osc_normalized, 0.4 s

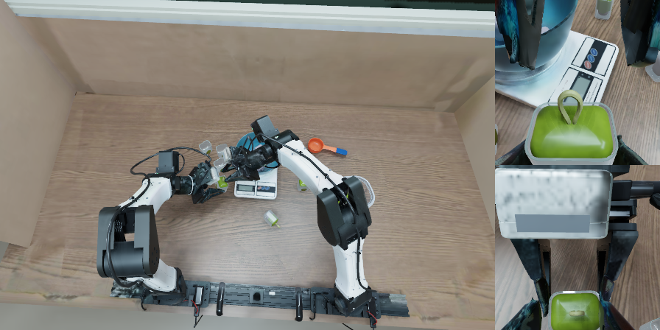R 333 118 170, -30 82 -50, 94 34 0, 33. L 325 149 106, 28 -79 -55, -94 -34 1, 45. Camera -18 32 928, 46 3 -89, 5 -100 0

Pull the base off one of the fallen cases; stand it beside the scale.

[0.004, 0.056, -0.111, 0.001, -0.015, 0.013, 0.26, 0.000, 0.000, 0.000, 0.000, 0.000, 0.000, 1.00]
